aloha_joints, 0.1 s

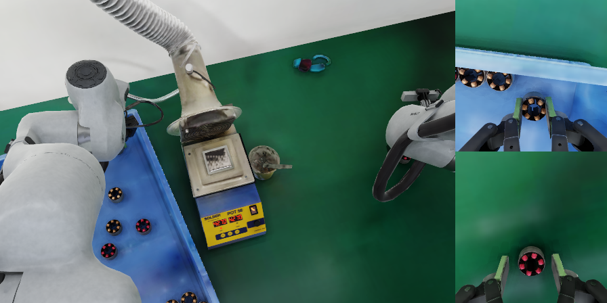R joints -16 29 -5 -126 16 164 -23, 544 -535 21, 17 -3 -99, -20 -98 0, 60. L joints -20 54 12 -78 -5 140 -27, 765 168 34, 18 7 -98, 32 -95 0, 34. Camera 184 39 893, 49 -14 -86, -28 -96 0
[-0.358, 0.935, 0.205, -1.362, -0.083, 2.449, -0.475, 0.37, -0.286, 0.503, -0.093, -2.201, 0.284, 2.859, -0.399, 0.66]

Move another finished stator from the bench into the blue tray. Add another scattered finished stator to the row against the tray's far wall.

[-0.337, 0.980, 0.190, -1.314, -0.094, 2.424, -0.471, 0.00, -0.286, 0.503, -0.093, -2.201, 0.284, 2.859, -0.399, 0.66]
